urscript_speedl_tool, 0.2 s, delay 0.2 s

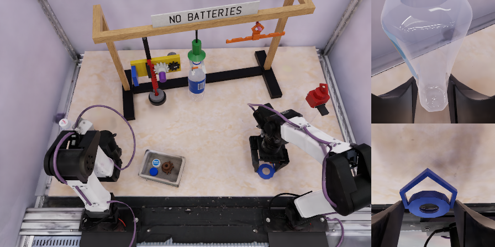R 245 905 326, 1 100 -3, 100 -1 0, 64. L -429 879 438, -87 7 49, 49 1 87, 35. Camera 960, -3 87 49, 100 4 0

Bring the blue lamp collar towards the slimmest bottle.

speedl(in_tool([0.002, -0.106, 0.004, -0.01, -0.01, 0.70]), a=5) # right
rq_move(188) # right
speedl(in_tool([0.000, 0.000, 0.000, 0.00, 0.00, 0.00]), a=5) # left
rq_move(255) # left
